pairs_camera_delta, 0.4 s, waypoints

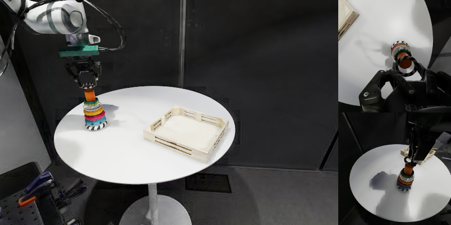R -361 -124 847, 0 88 48, -96 13 -23, 60. Camera 520, 0 -88 -48

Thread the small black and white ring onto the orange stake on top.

position x=-1 y=+29 z=+16 rotation rx=+0.1 ry=-0.2 rz=+0.4 grip=-40
